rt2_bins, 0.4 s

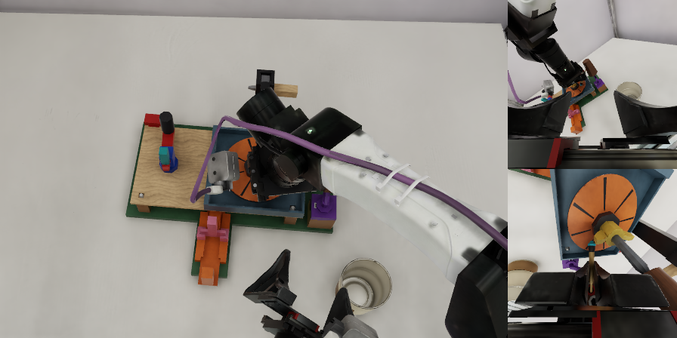R 352 -83 111, 31 8 -95, 94 12 32, 9. L 160 -86 202, 89 -46 2, -41 -82 -40, 91. Camera -12 22 863, 44 -4 -90, -1 -100 4

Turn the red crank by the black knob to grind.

0 128 128 128 137 131 134 255 128 128 128 128 128 128 1
